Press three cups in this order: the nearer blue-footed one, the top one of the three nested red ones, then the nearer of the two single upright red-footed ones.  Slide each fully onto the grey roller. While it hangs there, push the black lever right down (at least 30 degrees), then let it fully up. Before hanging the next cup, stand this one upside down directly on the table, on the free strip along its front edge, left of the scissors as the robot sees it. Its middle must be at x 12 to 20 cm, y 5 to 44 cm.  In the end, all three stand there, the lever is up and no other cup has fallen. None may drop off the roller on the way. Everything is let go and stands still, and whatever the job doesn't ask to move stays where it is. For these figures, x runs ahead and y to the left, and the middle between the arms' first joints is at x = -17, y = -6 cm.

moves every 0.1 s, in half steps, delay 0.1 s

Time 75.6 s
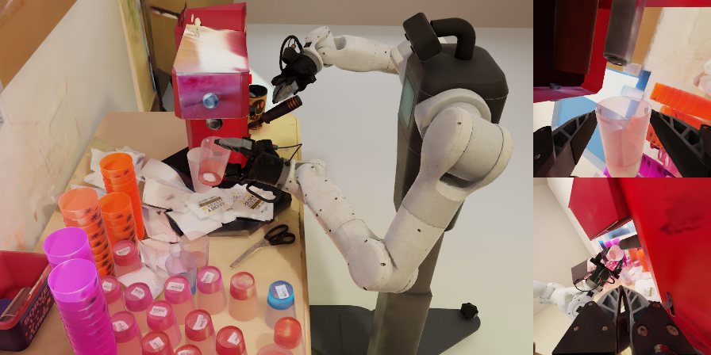C537 R505670553445524420429536560000e618663598 L466670498407463501465589527068e558694427

L492464530465498501490
L490462531466498503490
L493472516482498504490
L498488502
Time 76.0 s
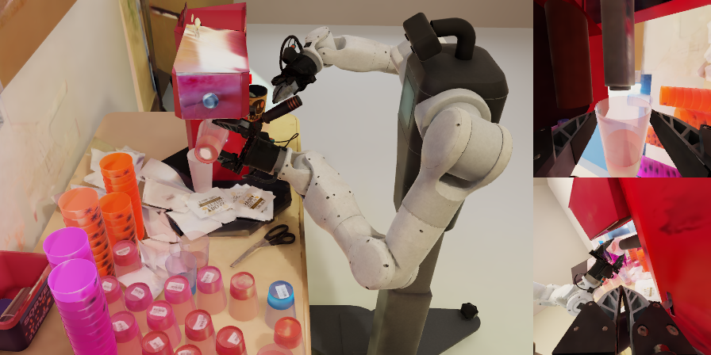C537 R505670553445524420429536560000e618663598 L464663505408463509463593504068e559694430

hold
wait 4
L502500512e502502512
L503500544e510510549
L504504579e522514589
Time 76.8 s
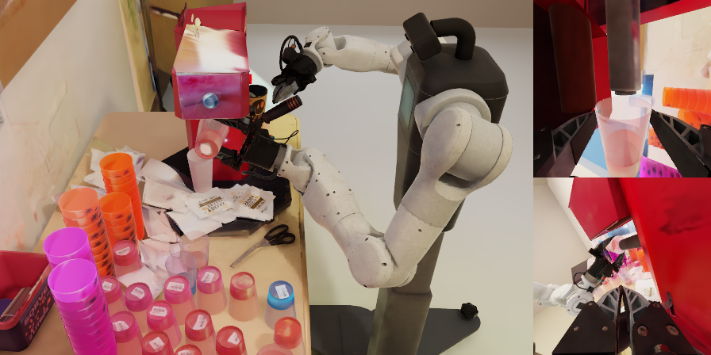C537 R505670553445524420429536560000e618663598 L465661508408462509462592504068e559695433

L505506595e530512610
L506510589e533504602
L504510560e524498569
L500508522e511498526
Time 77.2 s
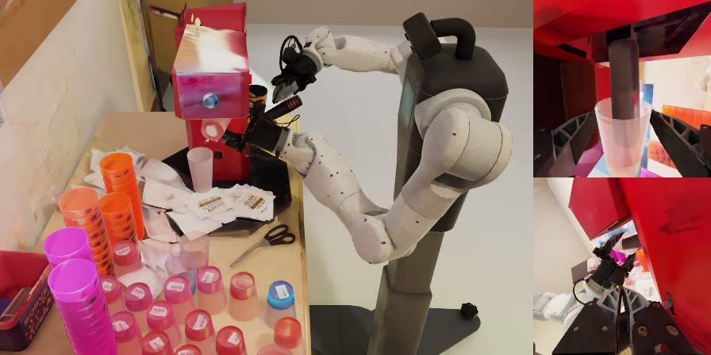C537 R505670553445524420429536560000e618663598 L467661526408462509462592504068e563696451

L496506501
L497504496
L498504498
L498504498
L498504498
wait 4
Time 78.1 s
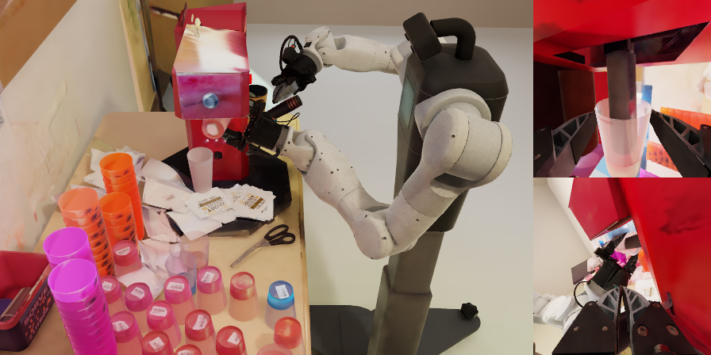C537 R505670553445524420429536560000e618663598 L466662527408462509463593504068e565696455

L500500502
L503500505
L504498507e527504521
L504498507e526504519
L501506504499500496490
L501502506
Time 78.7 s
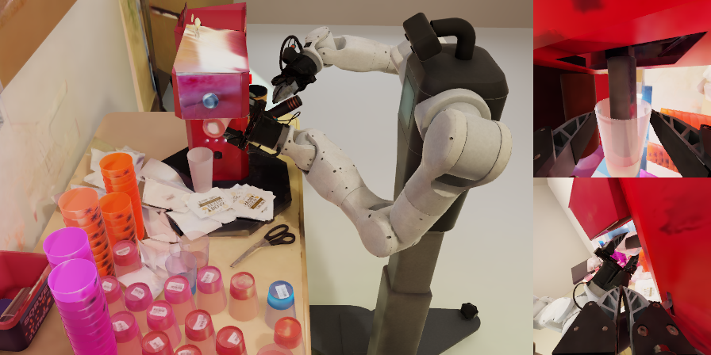C537 R505670553445524420429536560000e618663598 L467662528408463509463593504068e568696457

L502498510
L502498510498500502490
L502498512
L502498510498500500490
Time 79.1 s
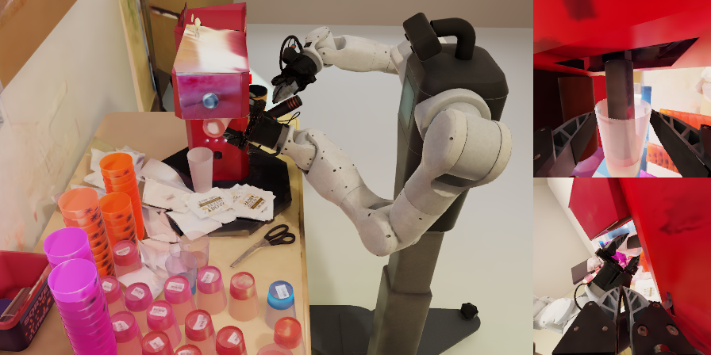C537 R505670553445524420429536560000e618663598 L467663530408463510463593503068e567696458

L504496509
L502498508498500500490
L502500510
L502500510498500500490
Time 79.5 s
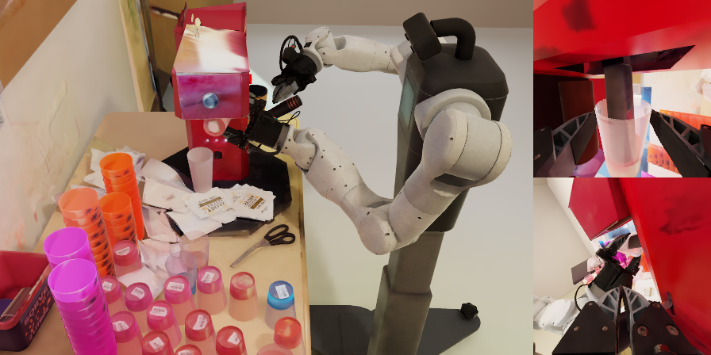C537 R505670553445524420429536560000e618663598 L467663531408463510463593501068e567696458

L502498510496500501490
L500500510
L502502510
L502500508
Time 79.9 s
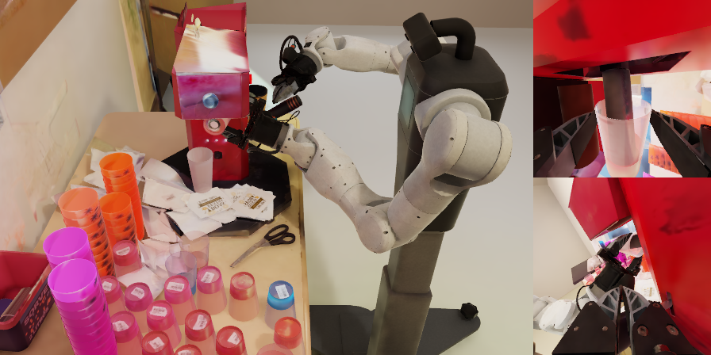C537 R505670553445524420429536560000e618663598 L467663532408463511463593500068e566695459

L501500506
L501500506
L503500505
L503500505
L503500505
L503500504
L503500504
L503500504498502500514
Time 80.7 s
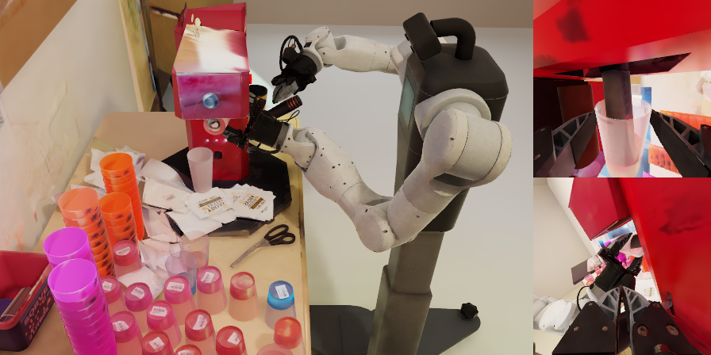C537 R505670553445524420429536560000e618663598 L467663532408463510463593500068e566695459

L503500504498502500512
L502500502500502500508
L497498496
L497500496
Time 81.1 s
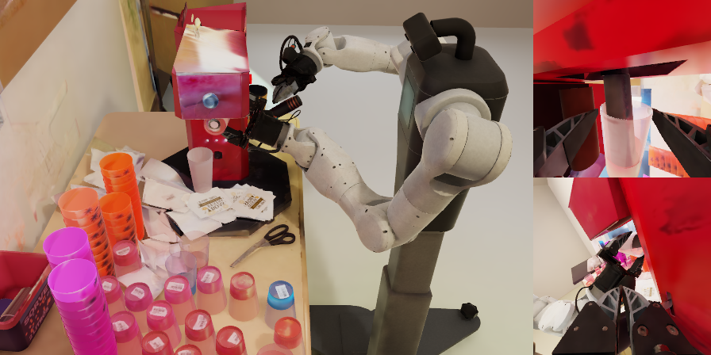C537 R505670553445524420429536560000e618663598 L467663534408463512463593500079e566695459

L497500496
L509506496498502500500
L520512498496506501500
L527518501494510499500
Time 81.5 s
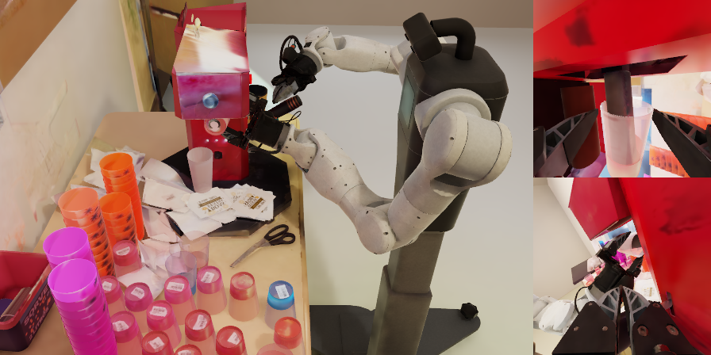C537 R505670553445524420429536560000e618663598 L468663533408463513462593499079e567696458

L527516503494510499500
L527516501496508499500e534512485
L523514502498508498500e533510489
L513510485498506498500
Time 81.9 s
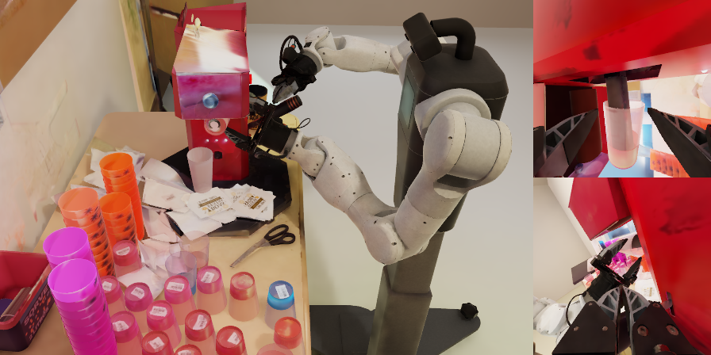C537 R505670553445524420429536560000e618663598 L474666533409463521462593498079e571698452

L507502476496508499500
L505502473496508499500
L505500474496506501500e527508474
L504502477496506499500e531508480
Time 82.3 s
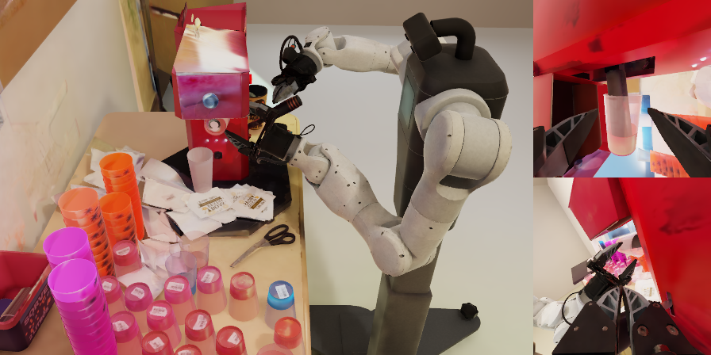C537 R505670553445524420429536560000e618663598 L475667529411464527462593497079e573700445

L504504477498506498500
L502502481
L503500485498504498500
L504500487
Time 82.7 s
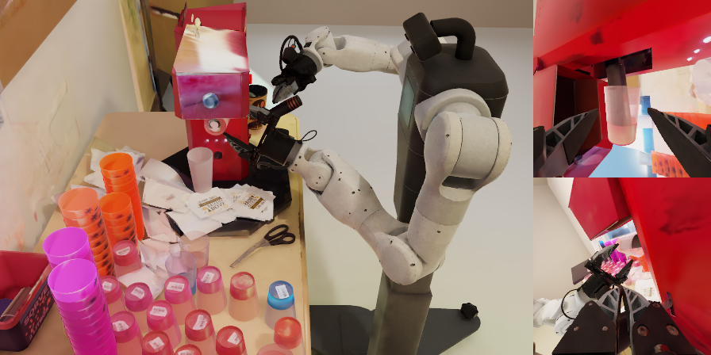C537 R505670553445524420429536560000e618663598 L476667526412465532462593497079e577701441

L503500483498504500500
L504502487
L502500487498502500500
L502500491
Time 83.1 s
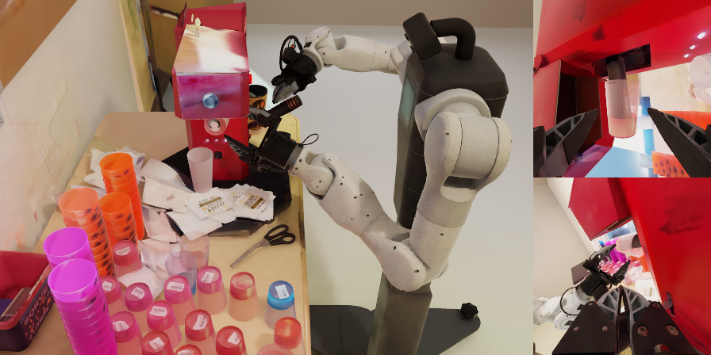C537 R505670553445524420429536560000e618663598 L477667523413466534462592496079e577701437

L500502490500504498500
L500502492
L500500490498502500500
L502500491
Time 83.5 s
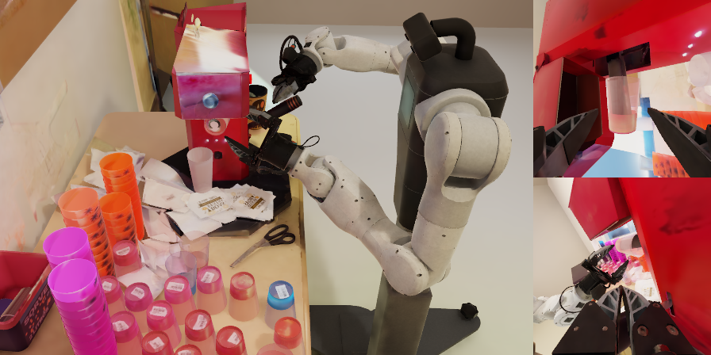C537 R505670553445524420429536560000e618663598 L477667521413466537462593496079e577700434

L502502489
L500502492498502498500
L501502494
L500500492500502500500
